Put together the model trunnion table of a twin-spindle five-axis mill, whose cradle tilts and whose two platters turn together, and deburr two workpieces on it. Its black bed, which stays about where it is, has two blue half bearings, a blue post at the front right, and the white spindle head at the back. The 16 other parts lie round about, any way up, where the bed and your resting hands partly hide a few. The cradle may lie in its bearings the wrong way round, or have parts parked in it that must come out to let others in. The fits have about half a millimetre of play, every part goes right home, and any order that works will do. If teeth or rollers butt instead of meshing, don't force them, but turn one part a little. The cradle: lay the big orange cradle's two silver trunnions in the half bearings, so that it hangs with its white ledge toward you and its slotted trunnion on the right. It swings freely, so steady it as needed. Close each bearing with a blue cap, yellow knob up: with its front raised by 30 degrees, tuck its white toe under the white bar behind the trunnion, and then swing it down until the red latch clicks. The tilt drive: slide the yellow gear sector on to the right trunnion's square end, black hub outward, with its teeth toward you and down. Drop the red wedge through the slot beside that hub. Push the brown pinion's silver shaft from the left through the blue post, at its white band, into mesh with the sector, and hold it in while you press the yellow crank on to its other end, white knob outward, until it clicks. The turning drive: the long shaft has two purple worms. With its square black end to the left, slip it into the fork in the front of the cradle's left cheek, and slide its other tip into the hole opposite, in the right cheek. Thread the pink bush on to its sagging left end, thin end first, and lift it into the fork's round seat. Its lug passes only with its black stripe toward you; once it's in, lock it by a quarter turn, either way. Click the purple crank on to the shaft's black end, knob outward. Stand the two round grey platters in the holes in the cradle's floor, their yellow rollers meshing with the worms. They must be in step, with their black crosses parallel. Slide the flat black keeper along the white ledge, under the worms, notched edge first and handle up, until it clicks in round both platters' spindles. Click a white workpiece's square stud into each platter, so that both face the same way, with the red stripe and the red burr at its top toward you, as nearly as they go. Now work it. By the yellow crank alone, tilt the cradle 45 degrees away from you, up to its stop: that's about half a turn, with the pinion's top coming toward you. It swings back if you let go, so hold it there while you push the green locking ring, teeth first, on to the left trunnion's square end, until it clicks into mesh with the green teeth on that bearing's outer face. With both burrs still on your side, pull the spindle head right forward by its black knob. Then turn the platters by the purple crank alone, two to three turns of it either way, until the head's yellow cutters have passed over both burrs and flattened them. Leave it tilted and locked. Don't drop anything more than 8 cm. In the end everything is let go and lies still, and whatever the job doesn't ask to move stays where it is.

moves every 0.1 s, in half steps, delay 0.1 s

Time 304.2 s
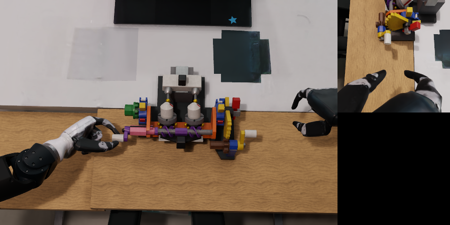C570 R569733333453588500502501600029e601727258 L471758330596525489502535594020e387711278

L504494498
L504494498
L504496500
L504496500
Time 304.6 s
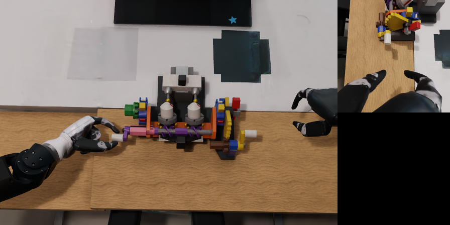C570 R569733333453588500502501600029e601727258 L471759330596526490500535594024e386710277

L489478505
L473460511
L443448513500502500500
L421444512
L390446505
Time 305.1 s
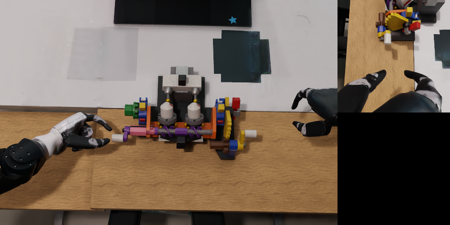C570 R569733333453588500502501600029e601727258 L465753330596524487503537593024e382705275

L371448500
L412468503
L460488505
hold
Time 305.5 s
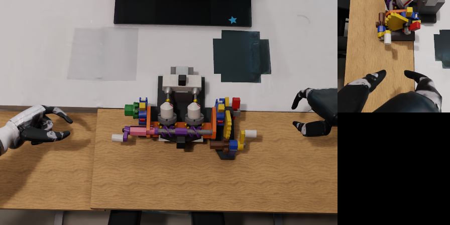C570 R569733333453588500502501600029e601727258 L446744331596526490500535594024e374694266

L505498495
L504498498
hold
hold
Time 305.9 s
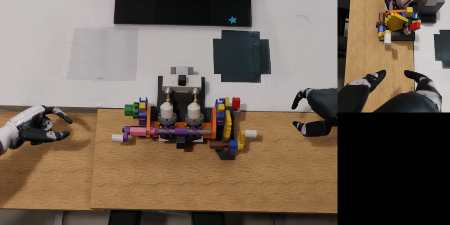C570 R569733333453588500502501600029e601727258 L446744331596526490501535594024e374694266

hold
hold
hold
hold
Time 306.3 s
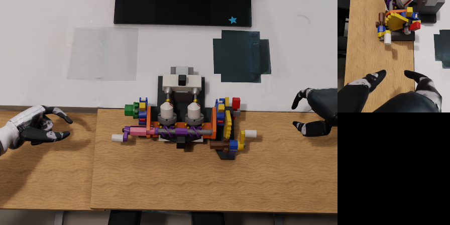C570 R569733333453588500502501600030e601727258 L446744331596525489501535594024e374694266

hold
hold
hold
hold
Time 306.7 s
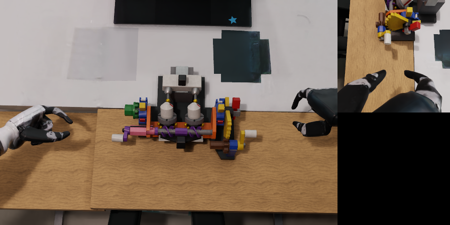C570 R569733333453588500502501600030e601727258 L446744331596525489501535594024e374694266

hold
hold
hold
hold
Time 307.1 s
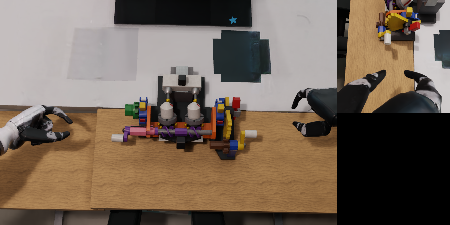C570 R569733333453588500502501600030e601727258 L446744331596525489501535594024e374694266

done
